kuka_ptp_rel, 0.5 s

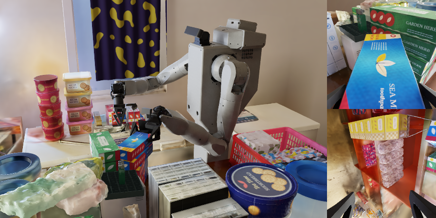R joints -45 -41 50 102 23 36 64, 574 -33 124, 9 64 -76, 10 76 64, 70. L joints 6 -3 5 -121 6 44 -45, 577 384 210, 69 70 -20, 71 -70 1, 88. Camera 926 1636 820, -32 -88 -34, -94 34 0

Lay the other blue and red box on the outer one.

R: GRIP(70.1)
L: PTP_REL {A1 -0.22, A2 0.58, A3 -2.35, A4 -3.23, A5 -4.78, A6 -1.83, A7 1.16}
L: GRIP(90.0)
